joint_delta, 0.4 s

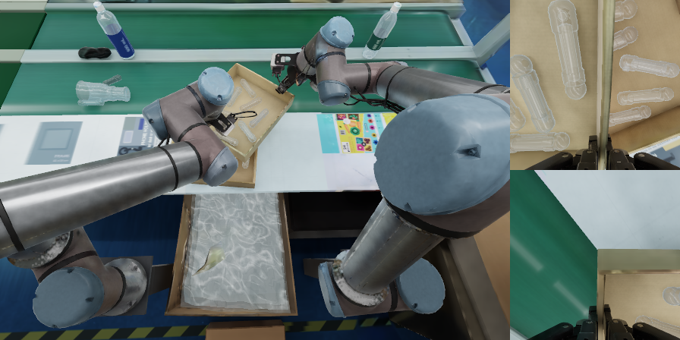R joints 93 -67 103 -143 -71 -46, 642 -131 126, 26 34 -90, -80 61 0, 9. L joints 38 -79 113 -117 -66 -106, 487 159 128, 27 35 -90, -80 60 -1, 9. Camera 69 -8 777, 36 -3 -93, -3 -100 2

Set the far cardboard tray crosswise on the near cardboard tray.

R517508486517509468491 L480474526531489426491
